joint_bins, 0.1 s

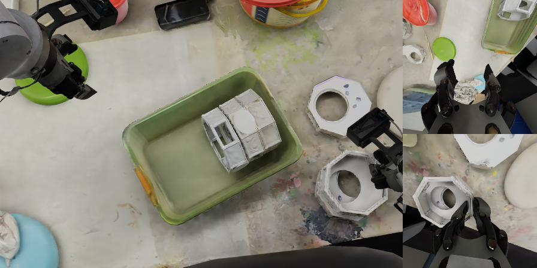R joints -53 -13 28 -110 -24 4 45, 347 -318 61, 29 18 -94, 54 -84 0, 12. L joints -7 -43 -2 -89 0 -14 -75, 486 193 278, 14 -20 -97, -82 -57 0, 62. Camera 188 24 1027, 25 -2 -97, -8 -100 0

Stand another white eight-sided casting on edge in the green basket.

130 132 131 123 132 128 132 0 128 130 128 122 131 126 133 132
